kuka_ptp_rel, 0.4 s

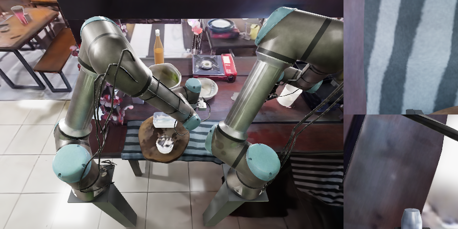R joints 50 -61 108 -135 -91 31, 511 -590 85, -4 1 -100, 94 34 -4, 20. L joints 26 -56 111 -142 -88 -156, 367 -103 33, 0 6 -100, -100 -3 0, 1. Camera -265 -13 901, 63 0 -78, -1 -100 0

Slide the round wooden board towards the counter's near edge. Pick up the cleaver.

R: PTP_REL {A1 0.19, A2 -0.97, A3 -1.10, A4 22.12, A5 -8.58, A6 7.50}
R: GRIP(0.0)
L: PTP_REL {A1 -0.66, A2 -1.77, A3 3.44, A4 -1.65, A5 -0.03, A6 -0.66}
L: GRIP(0.3)
